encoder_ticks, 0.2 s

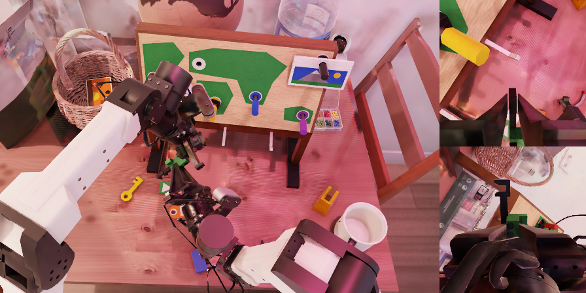R joints 55 121 51 74 31 53, 366 67 151, 91 41 5, -27 50 83, 16. L joints -29 119 117 -64 16 33, 407 25 184, 20 -43 -88, -91 -41 0, 11. Camera 0 4 849, 52 -3 -85, -1 -100 3
2671,3428,2630,2895,2399,2650,16,1716,3401,3385,1318,2226,2426,11

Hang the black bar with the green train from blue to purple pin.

2672,3427,2630,2895,2399,2649,0,1716,3403,3385,1319,2227,2425,24
